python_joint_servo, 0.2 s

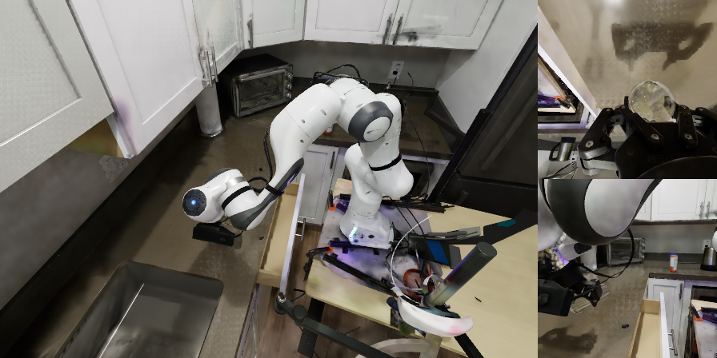R joints 54 18 -14 -114 -28 110 137, 467 246 270, 10 -57 -82, 99 16 1, 65. Camera 97 784 1030, 27 -69 -67, -93 -37 0
arm.servo_j([0.946, 0.310, -0.252, -1.995, -0.482, 1.923, 2.390])
arm.gripper.move(0.065)

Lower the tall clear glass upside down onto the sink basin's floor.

arm.servo_j([0.917, 0.257, -0.227, -1.973, -0.364, 1.958, 2.323])
arm.gripper.move(0.024)
